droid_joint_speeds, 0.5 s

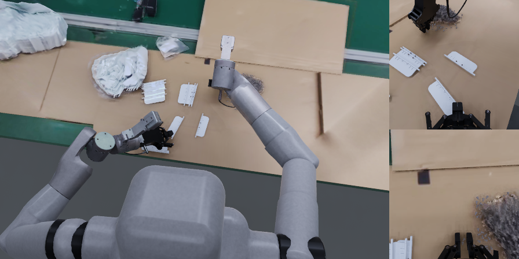R joints 56 10 -59 -62 115 42 -74, 566 -85 17, 34 -3 -94, -9 -100 0, 11. L joints 4 44 22 -113 -21 29 -33, 373 81 27, 41 -72 -56, -87 -49 0, 0. Camera -15 -25 1175, 34 2 -94, 7 -100 0

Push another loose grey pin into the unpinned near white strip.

[0.00, 0.00, -0.01, 0.03, -0.02, 0.00, 0.04, 0.84, 0.00, 0.00, 0.00, 0.00, 0.00, 0.00, 0.00, 1.00]
